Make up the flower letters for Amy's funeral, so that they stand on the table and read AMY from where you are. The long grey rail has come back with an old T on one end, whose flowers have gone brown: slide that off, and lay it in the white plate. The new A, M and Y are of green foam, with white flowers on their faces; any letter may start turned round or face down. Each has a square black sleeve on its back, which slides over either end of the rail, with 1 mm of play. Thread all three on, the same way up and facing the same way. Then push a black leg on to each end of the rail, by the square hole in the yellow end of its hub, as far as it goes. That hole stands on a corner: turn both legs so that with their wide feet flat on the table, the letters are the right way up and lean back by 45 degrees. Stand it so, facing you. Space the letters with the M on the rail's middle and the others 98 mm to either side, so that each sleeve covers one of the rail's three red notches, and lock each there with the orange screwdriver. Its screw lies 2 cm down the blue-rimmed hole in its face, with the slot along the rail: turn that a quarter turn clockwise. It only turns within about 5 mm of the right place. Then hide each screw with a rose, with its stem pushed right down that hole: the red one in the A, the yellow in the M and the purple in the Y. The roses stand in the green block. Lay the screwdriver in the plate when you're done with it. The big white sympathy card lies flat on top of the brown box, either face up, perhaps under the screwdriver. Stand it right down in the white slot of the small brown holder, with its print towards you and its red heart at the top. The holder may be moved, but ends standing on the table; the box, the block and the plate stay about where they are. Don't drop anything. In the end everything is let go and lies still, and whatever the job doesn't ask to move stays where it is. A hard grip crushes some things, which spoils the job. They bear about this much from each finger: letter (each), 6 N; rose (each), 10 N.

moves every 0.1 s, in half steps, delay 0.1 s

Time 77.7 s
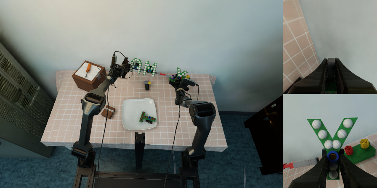C557 R569724425507528596593533483020 L482725451526563573522422559012

R499506499
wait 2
R499506499
R494510497
R492508497
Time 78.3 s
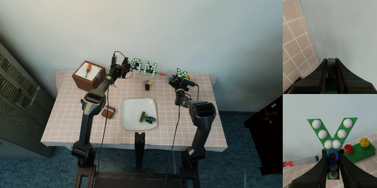C557 R569725424507528596593533483020 L482725451526563573522422559012

R490504501
R487500504
R480498505
R481494506
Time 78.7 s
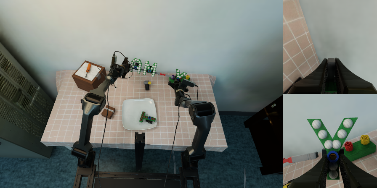C557 R567727424507530595593532483020 L482725451526563573522422559012

R485490508
R493488507
R494488505
R496484504
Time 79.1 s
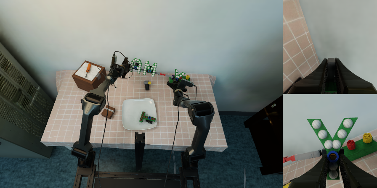C557 R566727424507530595593532483020 L482725451526563573522422559012

R496478504
R497474503
R496472501
R491472502503502492500
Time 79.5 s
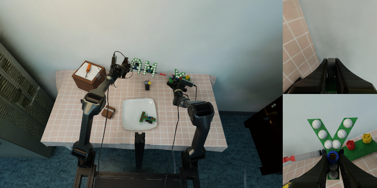C557 R566726424508530595593531483020 L482725451526563573522422559012

R488474505499504484500
R484478506497506473500
R481480506494506467500
R481482506495506464500 L504500499
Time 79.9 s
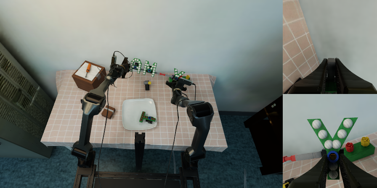C557 R565725424514531594596519479020 L481725451525563573521422559012

R481486506493506463500 L504500499
R483488505497502476500 L506500497
R486490505499500487500 L504500499
R487490504 L507500499
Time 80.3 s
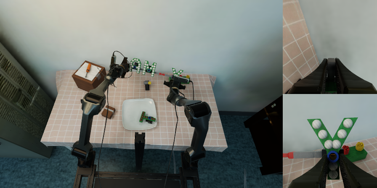C557 R565724424521533592597504477020 L481725452525563573521423560012

R487490504 L507500499
R488490505 L504500499
R488490505 L504500499
R487490504 L506500500
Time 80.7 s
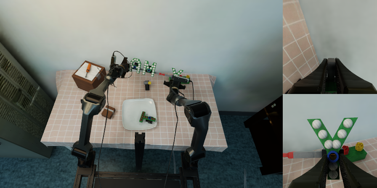C557 R565724425521532592597503477020 L481725452525563573521423560012

R489492502 L504500499
R490494501 L504500499
R490494501 L504500499
R490494501 L504500499
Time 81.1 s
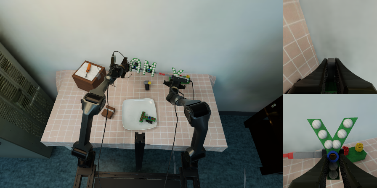C557 R564723425521532592597503476020 L480725452525563573521423560012

R491496502 L504500499
R493496501 L506500497
R494498500 L507500499
R494498500 L507500499
R494498500 L506500497
R494500500 L507500499
R494498500 L507500499
R496498501 L504500499
R496500501 L504500499
R497500500 L504500499
R497500500 L504500499
L504500499
L504500499
L504500499
L504500499
L504500499
hold
R509500498
R519500494
R530502491
R539502489
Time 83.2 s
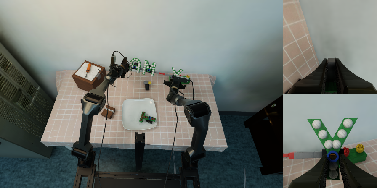C557 R565723425520531593597503478020 L481725452525563573520423560012

R534504490
R529504493 L494500503
R524506494499506501500 L491500502
R524506494499506501500 L491500502
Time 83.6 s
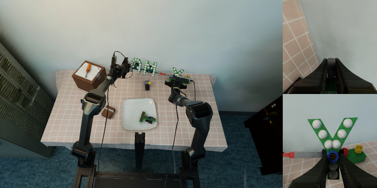C557 R566723424518531593598503480020 L482725451526563573521423560012

R524504494499506501500 L493500504
R524504494497506500500 L493500504
R523504495500506500500 L493500504
R521502497500506500500 L491500502
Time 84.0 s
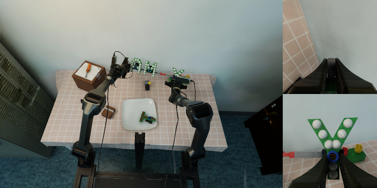C557 R566723424518532593598503480020 L482725451526563573522423559012

R520502498500506500500 L491500502
R517500498 L490500504
R513500499 L488500505
R510502499 L488498505
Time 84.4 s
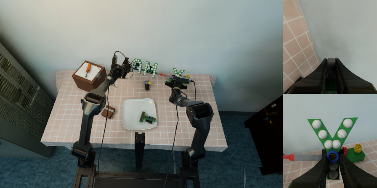C557 R566723424518531593598503480020 L483725451526563573523423559012

R510502499 L488498505
R510502499 L490498504
R508502500 L493500504
R506502500 L494500503
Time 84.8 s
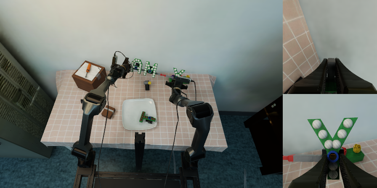C557 R568723424519531593598503479020 L483725451526563573523423559012

L494500503
L494500503
L494500503
hold
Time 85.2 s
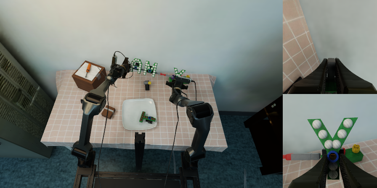C557 R568723424520531593598503478020 L482725451526563573522423559012

hold
hold
hold
R504504502504496516500
R510506505508492533500
